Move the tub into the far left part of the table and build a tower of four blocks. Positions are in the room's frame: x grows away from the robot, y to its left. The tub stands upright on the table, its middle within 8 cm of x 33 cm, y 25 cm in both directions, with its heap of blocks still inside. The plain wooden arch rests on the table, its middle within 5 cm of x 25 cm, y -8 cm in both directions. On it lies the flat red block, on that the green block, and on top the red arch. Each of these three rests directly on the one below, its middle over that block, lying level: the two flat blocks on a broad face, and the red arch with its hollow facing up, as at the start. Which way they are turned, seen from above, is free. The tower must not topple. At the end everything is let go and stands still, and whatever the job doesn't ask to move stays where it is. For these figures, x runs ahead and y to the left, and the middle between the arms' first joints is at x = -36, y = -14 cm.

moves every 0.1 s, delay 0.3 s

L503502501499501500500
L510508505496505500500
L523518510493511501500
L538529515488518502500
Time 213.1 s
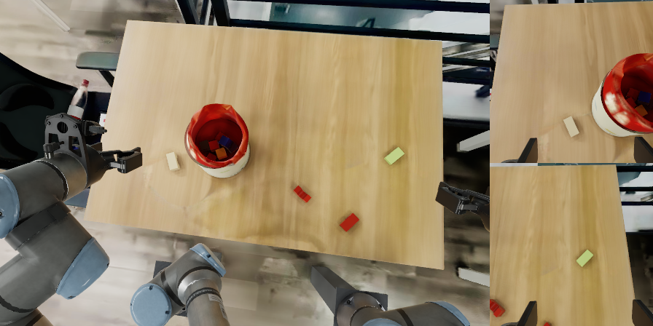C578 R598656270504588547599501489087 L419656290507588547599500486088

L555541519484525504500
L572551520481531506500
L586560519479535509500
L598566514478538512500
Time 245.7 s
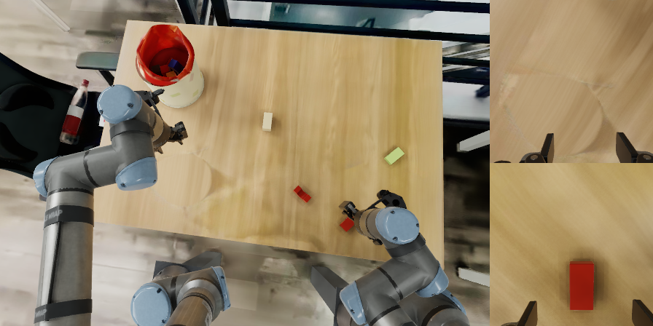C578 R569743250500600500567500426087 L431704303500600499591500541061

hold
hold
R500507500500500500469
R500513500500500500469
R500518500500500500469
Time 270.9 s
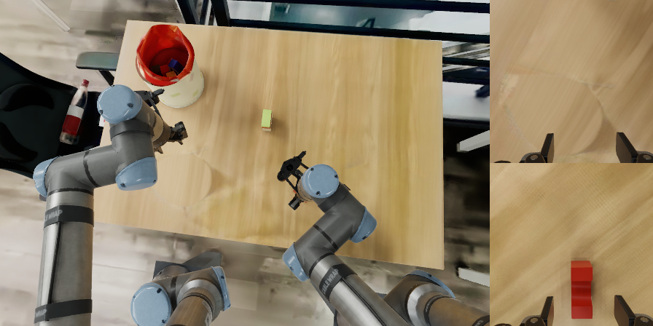C578 R530744274501600500569500572060 L431704303500600500591500541061

R501522499
R501524499
R502525499
R501520499
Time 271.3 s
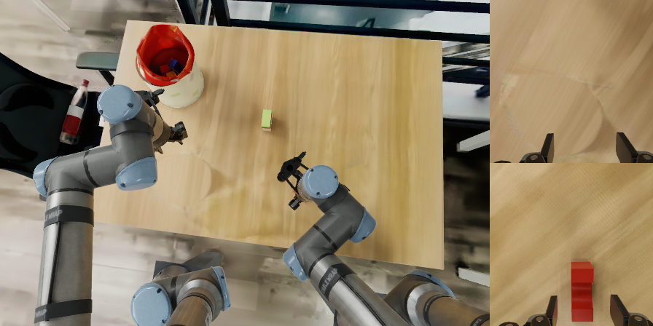C578 R530747273500600500569500573050 L431704303500600500591500541061

R501518499
R501516499
R501512500
R501509500
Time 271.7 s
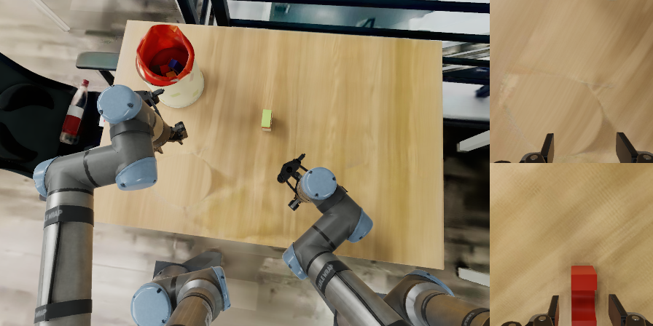C578 R531752273500600500569500573050 L431704303500600500591500541061

R501506500
R501505500
R501504500500500500460
R501503500500500500460
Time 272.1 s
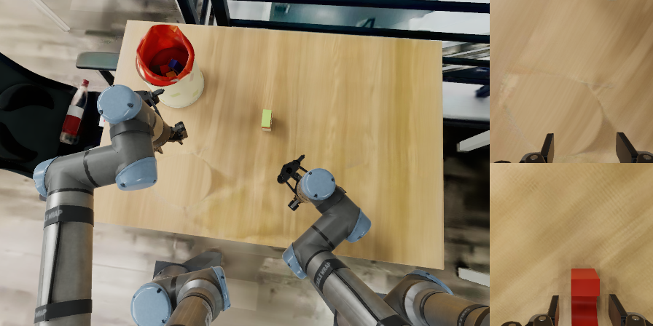C578 R531754273500600500569500573050 L431704303500600500591500541061

R500502500500500500460
hold
R500501500500501500462
R501501500500501500475
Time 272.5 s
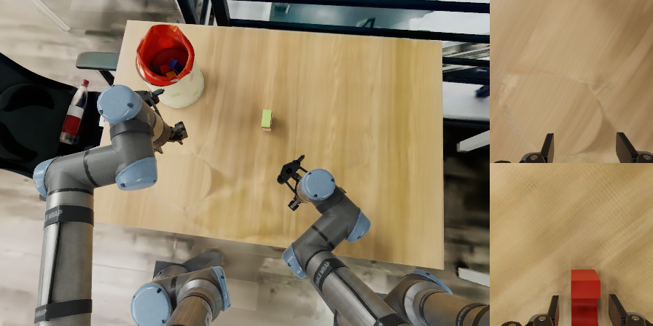C578 R531755273500600500569500573038 L431704303500600500591500541061

R501495500500500500475
R501489500500500500475
R501483499
R500479500
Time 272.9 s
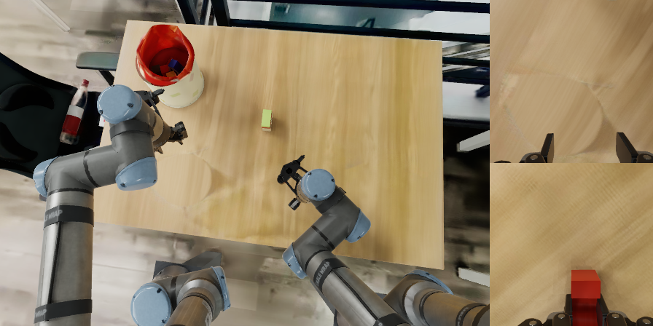C578 R531755273500600500569500572025 L431704303500600500591500541061

R500476500
R500475501
R500475501
R500477501
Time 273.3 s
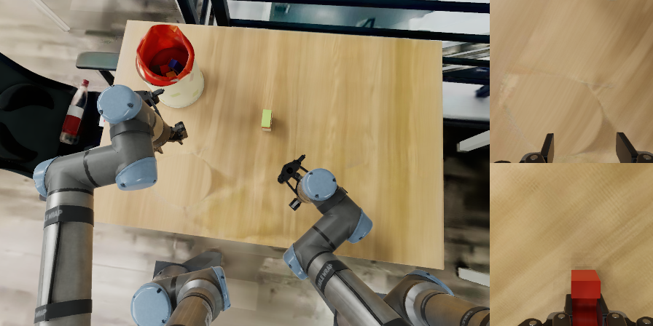C578 R531752273500600500569500573025 L431704303500600500591500541061

R500483500
R500489500
R500494500
R500497501
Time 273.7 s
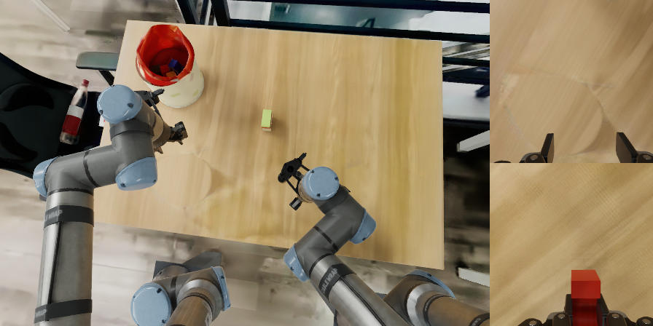C578 R531746273500600500569500573025 L431704303500600500591500541061

R500498501
hold
hold
hold
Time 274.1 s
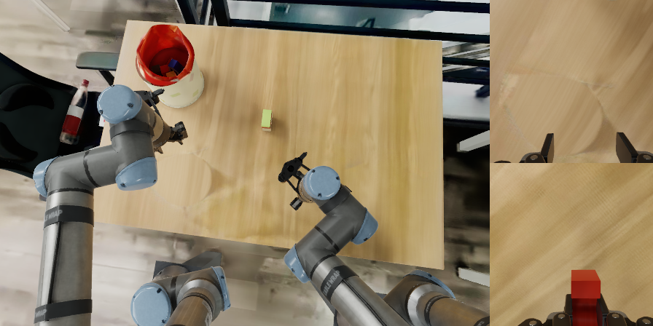C578 R531744273500600500569500573025 L431704303500600500591500541061

R497498505500502500490
R489494517500507500490
R478488535500515500490
R466483556499523500490
R455478577499532500490
R447476594499539500490
R443476606500544500490
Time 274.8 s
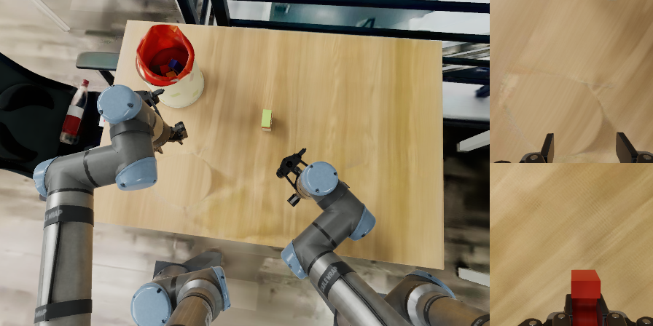C578 R528742277500600500572500569025 L431704303500600500591500541061

R444479613500547500490
R448484614500547500490
R454489609500546500490
R462494598500542500490
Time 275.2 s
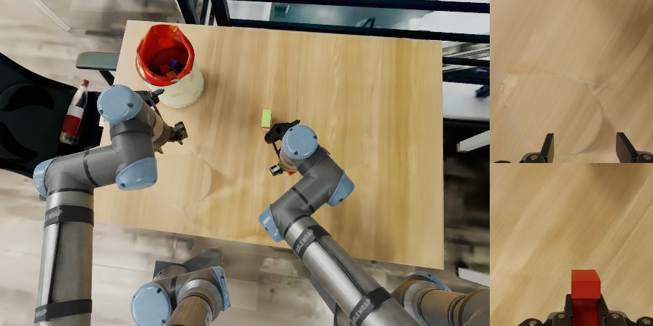C578 R516736298500600500590500544025 L431704303500600500591500541061

R471497582500536500490
R480500561500527500490
R488501540499517500490
R493502523499510500490
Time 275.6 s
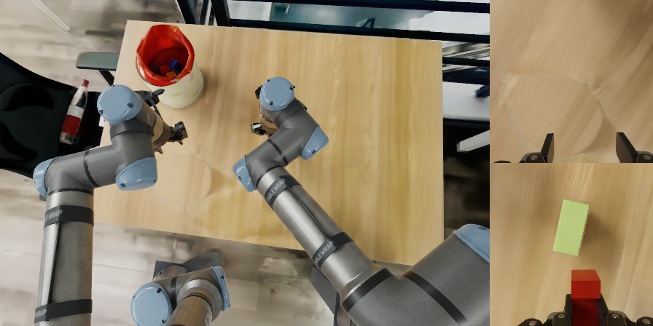C578 R504733324500600500600500508025 L431704303500600500591500541061

R496502512499505500490
R498503505
R499503502
R500503501
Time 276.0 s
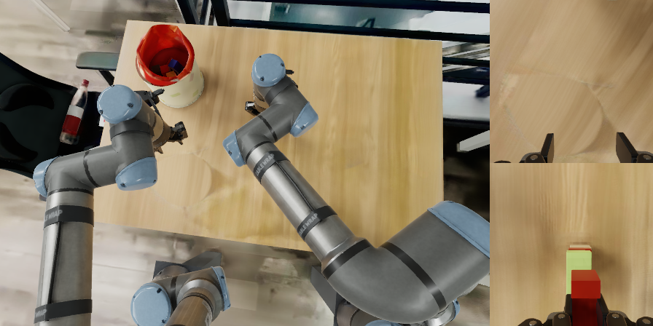C578 R500732336500600500599500490025 L431704303500600500591500541061

R500502500
R500502500
R500502500
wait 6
R500505502
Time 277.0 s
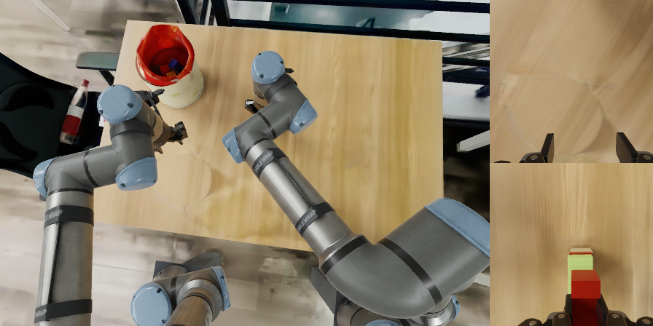C578 R500733336500600499599500489025 L431704303500600500591500541061

R500511504
R500516507
R500514506
R500514504
R500513503
R500511502
R500510500
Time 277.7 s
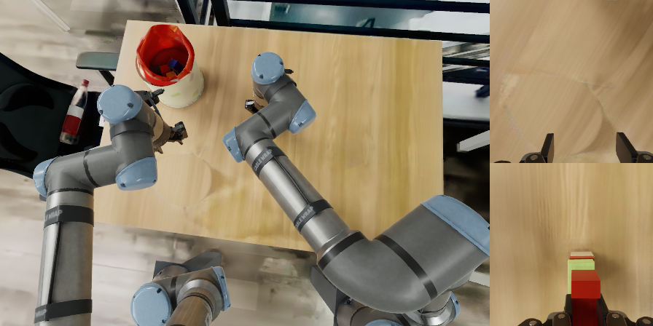C578 R500736337500600499599500489025 L431704303500600500591500541061

R500508500500500500535
R500506500500500500535
R500504500500500500535
R500502500500500500535
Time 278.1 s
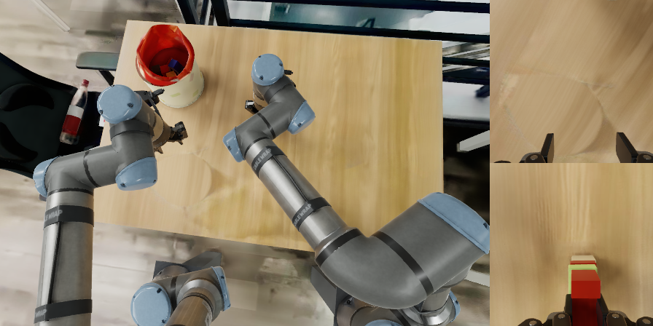C578 R500739338500600500599500489025 L431704303500600500591500541061

R500495499500500500531
R500489499500500500514
R501483499
R500477500
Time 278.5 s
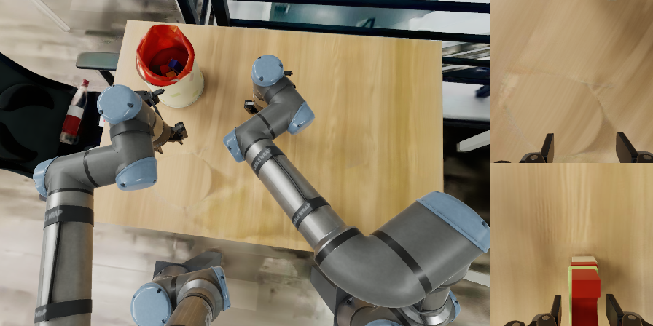C578 R500740338500600500599500489060 L431704303500600500591500541061

R500473500
R500475500
R500474500
R500474500
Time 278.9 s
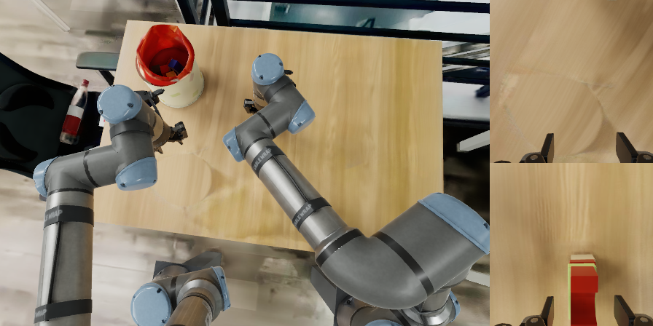C578 R500737338500600499599500489060 L431704303500600500591500541061

R500473501
R500472501
R500471501
R500474500
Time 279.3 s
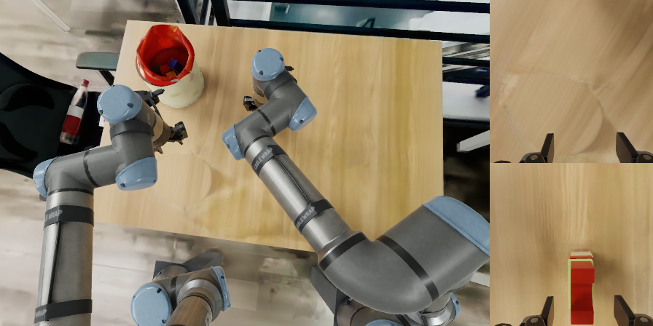C578 R500732338500600499599500489060 L431704303500600500591500541061

R500480500
R500486500
R500491500
R500494500
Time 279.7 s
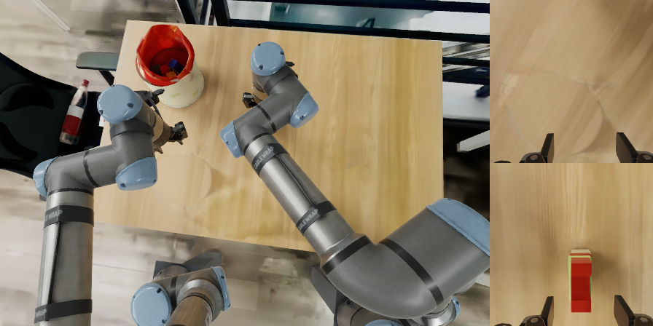C578 R500726338500600499599500489060 L431704303500600500591500541061

R500495500
R500497500
hold
hold
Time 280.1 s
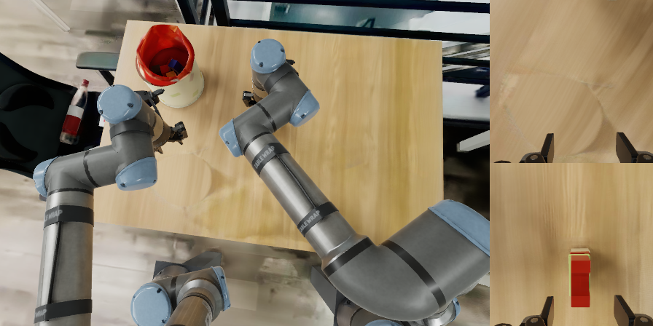C578 R500724338500600499599500489060 L431704303500600500591500541061

hold
hold
hold
hold
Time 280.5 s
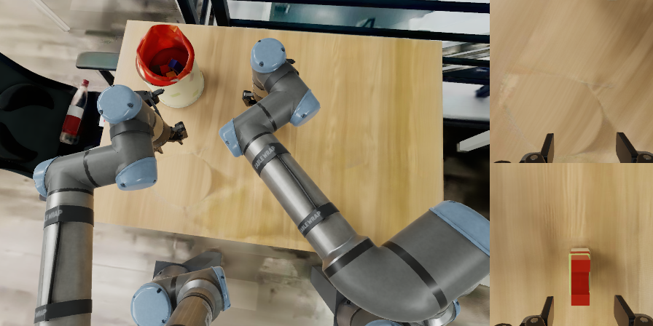C578 R500723338500600500599500489060 L431704303500600500591500541061

hold
hold
hold
hold
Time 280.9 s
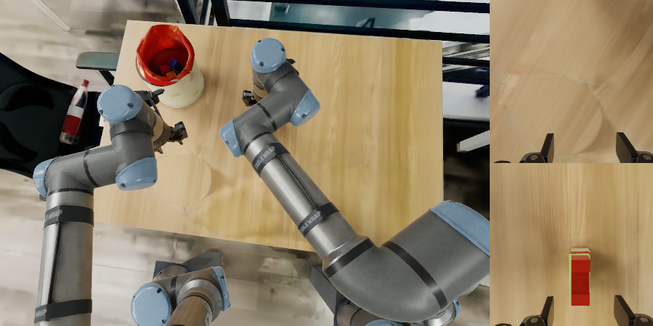C578 R500723338500600500599500489060 L431704303500600500591500541061

hold
hold
hold
hold
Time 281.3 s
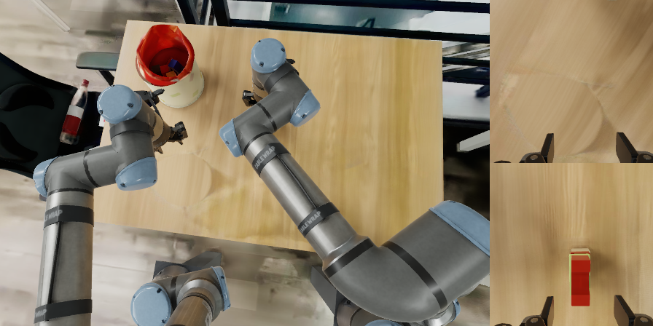C578 R500723338500600500599500489060 L431704303500600500591500541061

hold
hold
hold
hold
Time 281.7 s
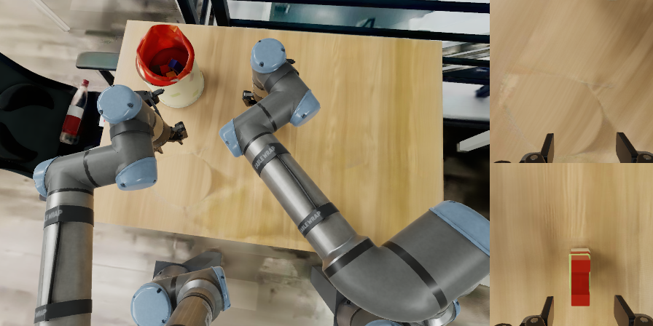C578 R500723338500600500599500489060 L431704303500600500591500541061

done
